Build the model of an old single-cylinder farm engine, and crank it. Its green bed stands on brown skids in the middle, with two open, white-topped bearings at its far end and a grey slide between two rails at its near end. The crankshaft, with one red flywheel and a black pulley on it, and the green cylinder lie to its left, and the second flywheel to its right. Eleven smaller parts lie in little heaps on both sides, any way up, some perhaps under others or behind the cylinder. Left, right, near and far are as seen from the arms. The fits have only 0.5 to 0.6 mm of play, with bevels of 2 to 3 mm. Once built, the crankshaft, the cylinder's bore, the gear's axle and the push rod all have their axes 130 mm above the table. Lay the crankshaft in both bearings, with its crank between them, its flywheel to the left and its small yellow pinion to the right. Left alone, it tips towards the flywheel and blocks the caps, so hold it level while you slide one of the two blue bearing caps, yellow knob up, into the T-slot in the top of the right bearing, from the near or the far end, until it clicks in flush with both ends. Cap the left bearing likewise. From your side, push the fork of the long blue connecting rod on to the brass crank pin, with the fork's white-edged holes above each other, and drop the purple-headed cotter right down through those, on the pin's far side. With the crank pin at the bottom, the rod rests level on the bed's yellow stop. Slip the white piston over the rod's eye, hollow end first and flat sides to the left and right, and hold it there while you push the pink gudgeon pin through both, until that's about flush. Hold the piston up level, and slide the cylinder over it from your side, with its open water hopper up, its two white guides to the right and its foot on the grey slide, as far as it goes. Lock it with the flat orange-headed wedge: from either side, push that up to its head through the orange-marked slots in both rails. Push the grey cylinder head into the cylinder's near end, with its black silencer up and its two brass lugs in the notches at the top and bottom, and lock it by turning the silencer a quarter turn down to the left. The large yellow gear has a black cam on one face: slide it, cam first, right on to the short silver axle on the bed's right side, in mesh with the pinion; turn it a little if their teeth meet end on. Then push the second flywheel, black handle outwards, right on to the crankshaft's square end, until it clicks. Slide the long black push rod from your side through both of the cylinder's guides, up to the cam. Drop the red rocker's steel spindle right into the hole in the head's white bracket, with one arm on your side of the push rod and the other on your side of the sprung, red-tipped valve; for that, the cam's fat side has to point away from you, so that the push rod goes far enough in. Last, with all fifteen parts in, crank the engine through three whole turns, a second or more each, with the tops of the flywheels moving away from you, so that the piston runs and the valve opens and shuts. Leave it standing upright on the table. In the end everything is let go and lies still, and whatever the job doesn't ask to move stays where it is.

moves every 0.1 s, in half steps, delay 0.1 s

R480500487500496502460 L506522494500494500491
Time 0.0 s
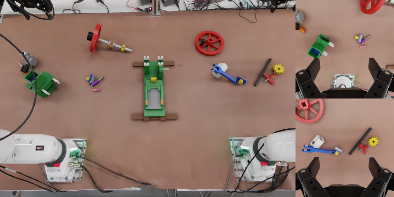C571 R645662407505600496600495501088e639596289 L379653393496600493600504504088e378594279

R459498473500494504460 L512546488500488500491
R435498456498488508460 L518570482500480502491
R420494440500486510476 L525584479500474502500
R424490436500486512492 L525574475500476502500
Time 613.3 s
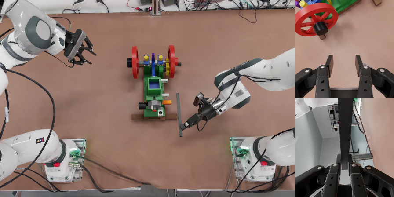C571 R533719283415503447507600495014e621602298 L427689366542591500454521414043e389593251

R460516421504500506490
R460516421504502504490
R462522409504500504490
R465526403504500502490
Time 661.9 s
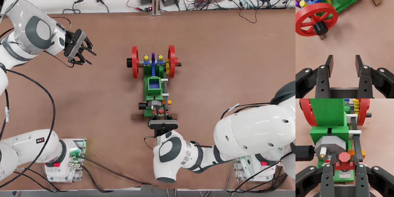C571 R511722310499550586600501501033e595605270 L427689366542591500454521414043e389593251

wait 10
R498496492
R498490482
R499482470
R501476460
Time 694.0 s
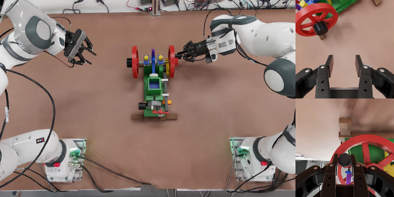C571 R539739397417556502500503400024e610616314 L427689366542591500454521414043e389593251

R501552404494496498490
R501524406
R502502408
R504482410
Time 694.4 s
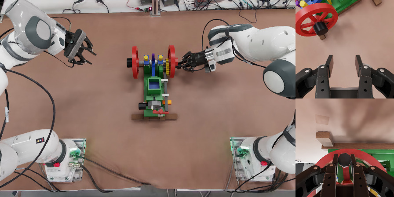C571 R538745383417556500501501400024e610614311 L427689366542591500454521414043e389593251

R504468410
R502448418
R502434426
R501422444
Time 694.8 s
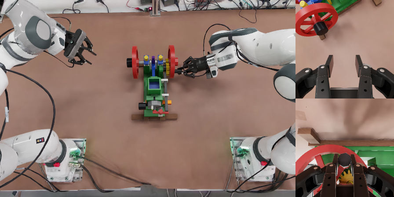C571 R539740374418557500501501400024e613609305 L427689366542591500454521414043e389593251

R501412458
R501406478
R500402494
R500404516
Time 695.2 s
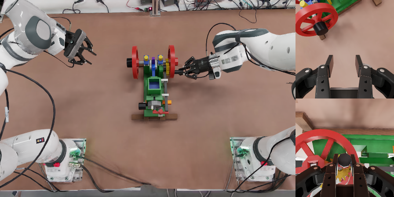C571 R539727370417557501501503400024e618602296 L427689366542591500454521414043e389593251

R499410532
R499422550
R500434564
R500452576494498502490
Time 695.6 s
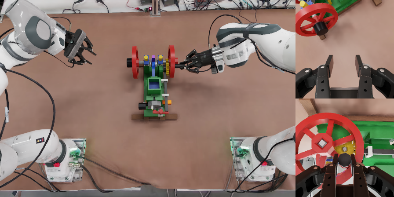C571 R539717374418557501501503400024e621600293 L427689366542591500454521414043e389593251

R500464588494498502490
R499484596492498502490
R499500604492498502490
R499522606492498502490
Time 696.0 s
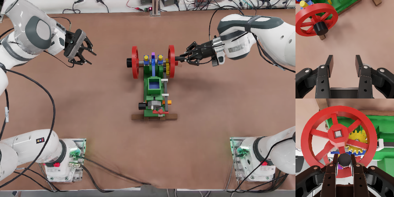C571 R538713384417556501501504400024e621601296 L427689366542591500454521414043e389593251

R499542606492500500490
R499564596492500498490
R498580586492498498490
R498596568492498496490
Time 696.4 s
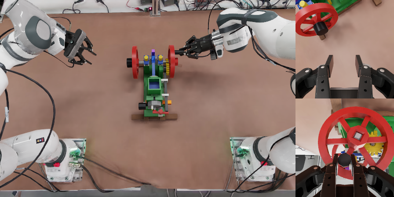C571 R538717394416555501501503400024e617606304 L427689366542591500454521414043e389593251

R499610552494498496490
R499620530494498496490
R500626508494498498490
R500624482494496498490
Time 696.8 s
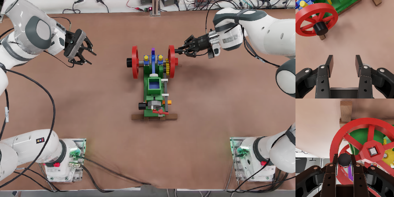C571 R538726400417555502500503400024e614612311 L427689366542591500454521414043e389593251

R499620460494496498490
R500606436494494498490
R500590418494494498490
R500562408494494498490
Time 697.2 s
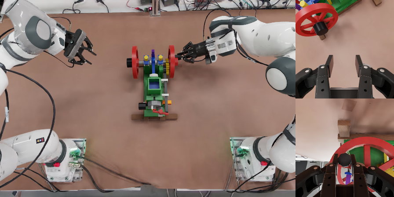C571 R538741394417556501500503400024e611616314 L427689366542591500454521414043e389593251

R500538410494496500490
R502516428
R504502442
R503496452
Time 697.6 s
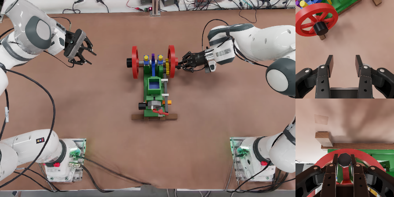C571 R538745385417556500501501400024e611615313 L427689366542591500454521414043e389593251

R503494458
R503492462
R503492468
R503492472
